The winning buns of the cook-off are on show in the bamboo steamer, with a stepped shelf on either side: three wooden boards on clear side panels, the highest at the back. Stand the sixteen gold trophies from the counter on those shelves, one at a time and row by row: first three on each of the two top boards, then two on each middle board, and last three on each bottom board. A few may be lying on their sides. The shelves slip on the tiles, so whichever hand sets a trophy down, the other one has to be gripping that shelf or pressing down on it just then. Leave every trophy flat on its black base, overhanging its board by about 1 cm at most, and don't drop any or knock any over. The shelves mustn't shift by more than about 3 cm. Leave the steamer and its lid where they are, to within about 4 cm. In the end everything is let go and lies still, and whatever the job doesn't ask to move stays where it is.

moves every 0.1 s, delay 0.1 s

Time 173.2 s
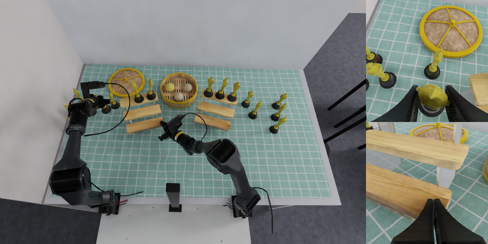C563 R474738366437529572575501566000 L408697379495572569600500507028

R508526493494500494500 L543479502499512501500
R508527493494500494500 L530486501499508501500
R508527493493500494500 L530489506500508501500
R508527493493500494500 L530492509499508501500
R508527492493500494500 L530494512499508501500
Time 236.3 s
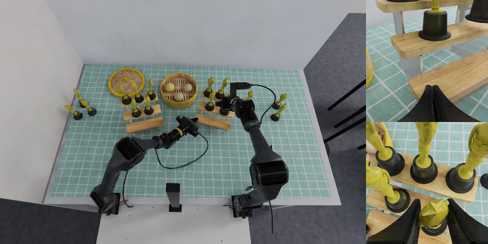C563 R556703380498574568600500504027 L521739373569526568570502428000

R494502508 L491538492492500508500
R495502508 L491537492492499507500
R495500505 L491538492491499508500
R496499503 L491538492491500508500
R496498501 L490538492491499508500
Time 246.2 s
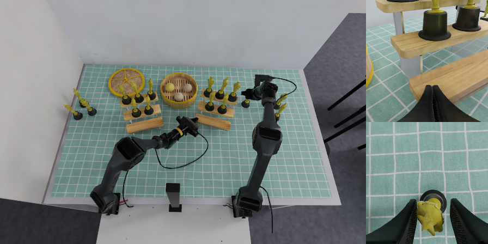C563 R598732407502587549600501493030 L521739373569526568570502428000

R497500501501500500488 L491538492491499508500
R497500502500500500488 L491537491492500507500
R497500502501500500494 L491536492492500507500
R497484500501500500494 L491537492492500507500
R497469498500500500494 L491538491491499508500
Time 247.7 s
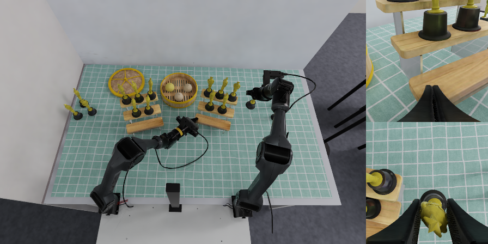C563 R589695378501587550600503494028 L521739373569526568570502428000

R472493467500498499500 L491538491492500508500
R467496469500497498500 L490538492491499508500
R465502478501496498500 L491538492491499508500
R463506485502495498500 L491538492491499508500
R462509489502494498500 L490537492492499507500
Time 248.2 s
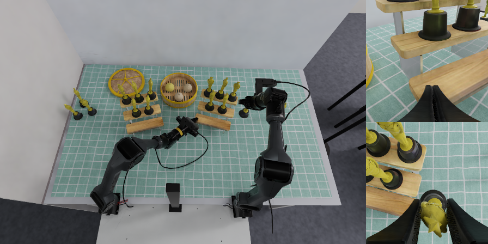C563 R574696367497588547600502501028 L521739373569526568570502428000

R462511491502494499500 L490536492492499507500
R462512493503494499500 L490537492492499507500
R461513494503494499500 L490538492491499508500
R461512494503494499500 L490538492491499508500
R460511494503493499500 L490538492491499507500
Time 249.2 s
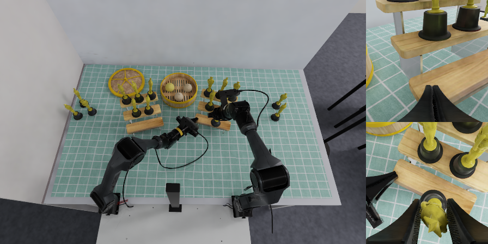C563 R541706362488588547598502521028 L521739373569526568570502428000

R467511511502496499500 L491538492491500508500
R473510515502497500500 L490538492491499507500
R480506514503498500500 L491537492492499507500
R488504515503499500500 L492537491492500507500
R493503515503500500500 L491538491491500508500
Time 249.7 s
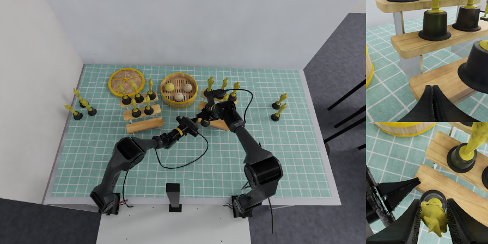C563 R530711366486588545597502526028 L521739373569526568570502428000

R496504515503500499500 L491538492491499508500
R497503514503501499500 L491538491491499508500
R497502513503501500500 L491537491492500508500
R497502512503501500500 L491536492492499507500
R497502512503500500500 L491537492492499507500
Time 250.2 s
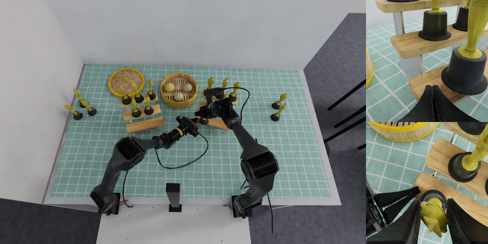C563 R530713369487588545597502525028 L521739373569526568570502428000

R498501512503500500500 L491537492492499507500
R499499509503500500500 L490538492491499508500
R499498507503500500500 L490538492491499508500
R500497506503500500500 L490538492491499507500
R500497505503501500500 L490537492491499507500
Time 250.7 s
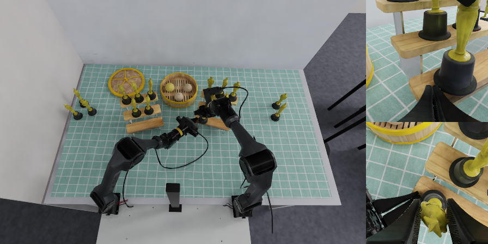C563 R529714371487588546597502525028 L521739373569526568570502428000

R500497505 L490537492492499507500
R500497505 L491538492491499508500
R500497505 L491538492491499508500
R500497505 L490538492491499508500
R500497505 L490537493492499507500
R500498504 L490536493492499507500
R500499502 L491536492492499507500
L491538492491500508500
L491538492491499508500
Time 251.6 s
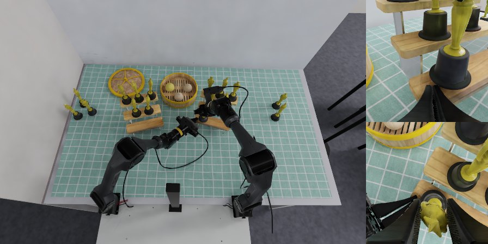C563 R529714372487587548597501524028 L521739373569526568570502428000

L491538492491499508500
R500503499 L491537492492500507500
R501506499 L490536492492499507500
R501507498 L491536492492499507500
R502509497 L491538491491500508500
R503510497 L491538492491500508500
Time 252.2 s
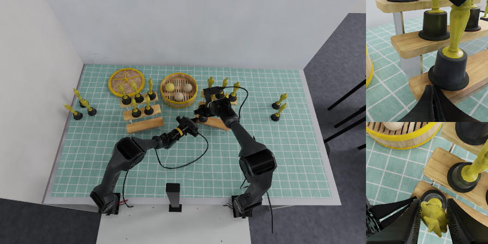C563 R529715372487587548597501524028 L521739373569526568570502428000

R502508497 L491538492491499508500
R502507498 L491537491492499507500
R502506498 L491536491492500507500
R502506497 L491537492492499507500
R503508496 L491538492491499508500
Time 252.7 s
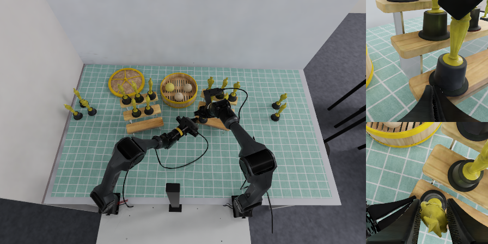C563 R529717372487586549597501524028 L521739373569526568570502428000

R500500500500500500500 L491538491491500508500
L490538492491499508500
L491537492492499507500
L491536492492500507500
R501501499 L491537492492499507500
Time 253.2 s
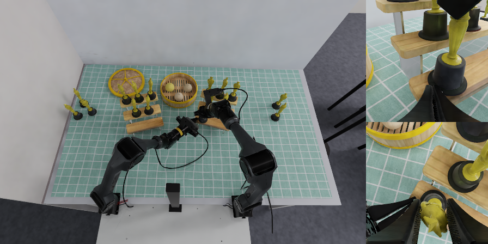C563 R529717373487586550597501524028 L521739373569526568570502428000

R501501499500500500517 L491538492491499508500
R501501498499500500517 L491538491491500508500
R501501499499500500510 L490538492491499508500
R501501499 L491537492492499507500
R501501499 L491537492492500507500
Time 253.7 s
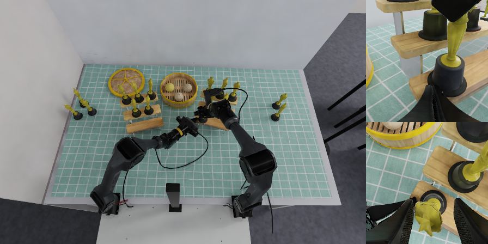C563 R529716373487586550597501524044 L521739373569526568570502428000

R501502498 L491537492492499507500
R504493487 L491538492491499508500
R508484475 L491538491491500508500
R517479469500501500506 L490538492491499508500
R525478468500503500506 L491537492492499507500
R521486477500503500500 L491537492492500507500
R527496491500506500500 L491537492492500507500
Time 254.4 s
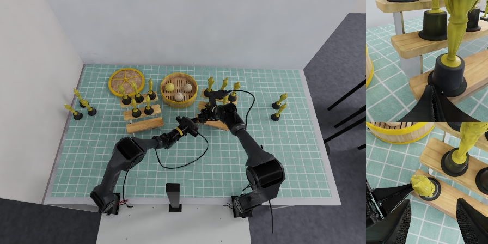C563 R536708364488585552598501521049 L521739373569526568570502428000

R534503502500509500500 L491538491491500508500
R541505507501511500500 L491538491491499508500
R543503509503511500507 L491538491491499508500
R543502509504511500507 L491537491492500508500
R543502509504511500500 L491537492492499507500
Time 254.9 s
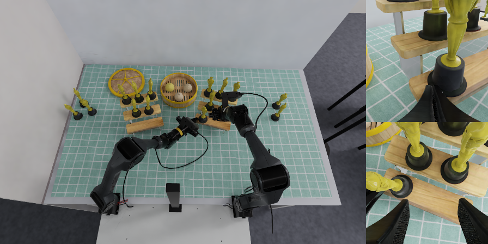C563 R552710366496584554600501506056 L521739373569526568570502428000

R543502507504511500500 L491536492492499507500
R544502505504512500500 L491537492491499508500
R544501504505512500500 L490538492491499508500
R544501504505511500507 L490537492491499507500
R544501504504511499507 L490537493492499507500
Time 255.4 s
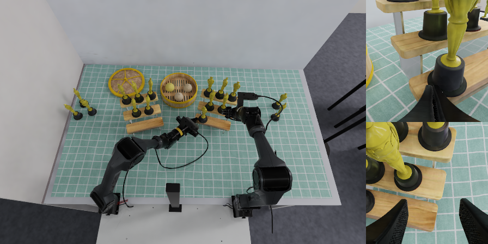C563 R571712368506582558599501488061 L521739373569526568570502428000

R544501504504511499500 L490537493492499507500
R543501504504511499500 L491537492492499508500
R545503505503511499500 L491538492491500508500
R544505505503511499500 L490538492491499508500
R545506506502511499500 L491537492491499507500
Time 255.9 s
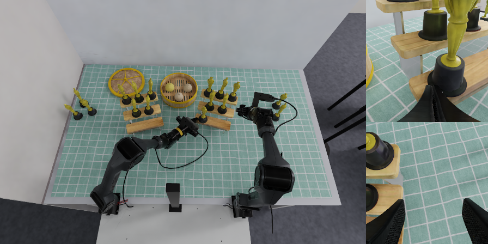C563 R587712370516579559596501474062 L521739373569526568570502428000

R544504508503510499500 L491537491492500507500
R544502509503510499500 L491537492492499507500
R544501510503509498500 L491537492492499508500
R544501511503509498500 L491538491491500508500
R544502511503509498500 L490538492491499508500
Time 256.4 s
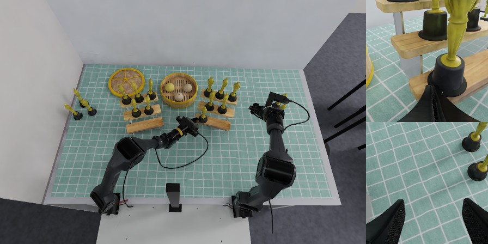C563 R605714372525577558592501460062 L521739373569526568570502428000

R545502510503509498500 L491537492491499507500
R543502508503508499500 L491537492492500507500
R539502506503507499500 L491537492492499507500
R530502505503506499500 L491537492492499508500
R524501504502505499500 L491538491491500508500
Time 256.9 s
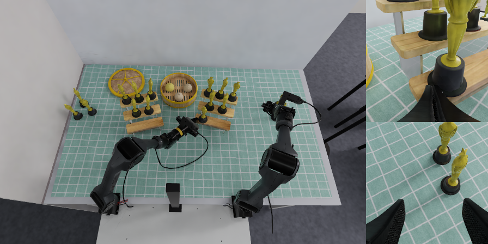C563 R622715374533575557587499450062 L521739373569526568570502428000

R519501503502504500500 L490538492491499508500
R518500502502504500500 L491537492491499507500
R515500502502503500500 L491537492492500507500
R513500502502503500500 L491537492492499507500
R511500502502502500500 L491537492492500508500
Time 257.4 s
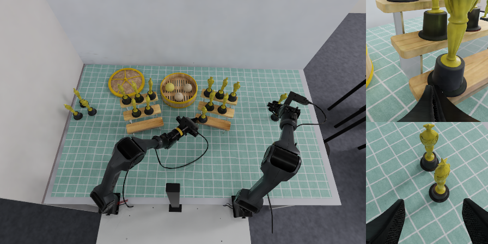C563 R628716375536575556584500446062 L521739373569526568570502428000

R510500502502502500500 L491538491491500508500
R510500502 L491538491491499508500
R510500502502502500500 L491537491491499508500
R507499501 L491537492492500507500
R503499501 L491537492492499507500
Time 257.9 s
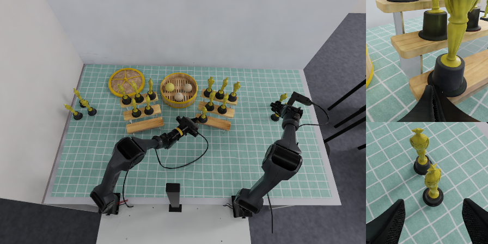C563 R632717375538574556583499444062 L521739373569526568570502428000

R501499502 L491536492492499507500
R501498502 L491538491491500508500
R501499502 L490538492491499508500
L490538492491499508500
L491537492492500507500
L491537492492499507500
L491537492492500507500
L491538491491500508500
L491538491491499508500
L491538492491499508500
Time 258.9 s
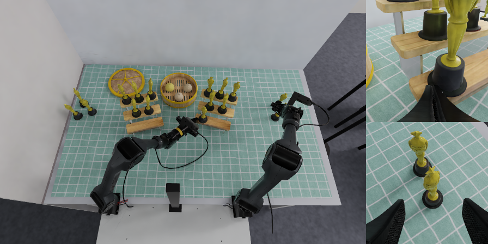C563 R632717375538573556583500444062 L521739373569526568570502428000

L491537492492500508500
L491536492492499507500
R505511508 L491537492492499507500
R509522516 L491537492492500507500
R512529521 L490538492491499508500
R513531522 L491538492491499508500
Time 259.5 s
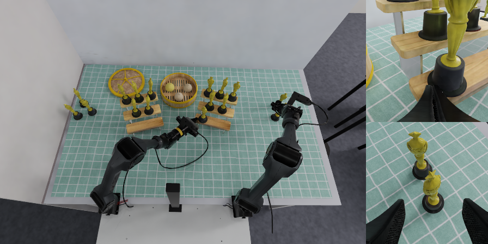C563 R635723379538574556583500444062 L521739373569526568570502428000

R512526521500500499495 L491538491491500508500
R512520519500500499495 L491537492492499507500
R508511512500500499488 L491536492492499507500
R504504507500499499488 L491537492492500508500
R501500503500499499488 L490538492491499508500
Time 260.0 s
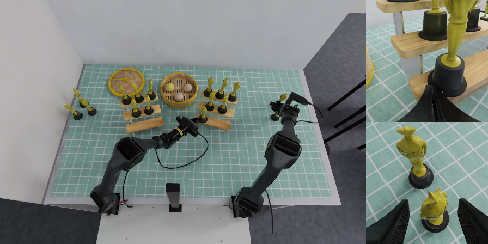C563 R639731386538574556582501443046 L521739373569526568570502428000

R501499501500499499488 L491538492491499508500
R500499501500499499488 L491537491492500508500
R500499500500499499488 L491536492492499507500
R500499500500499499488 L491536492492499507500
R500500500499499499488 L491537492491500507500
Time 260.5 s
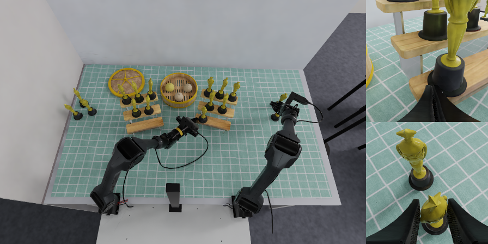C563 R639731386538574556582501443028 L521739373569526568570502428000

R500500500499499499488 L490538492491499508500
R500500500499499499494 L491538492491499508500
R497483499499499499494 L491537492492499508500
R494467498500499499494 L491536492492499507500
R475458493499496500504 L491537492492499507500
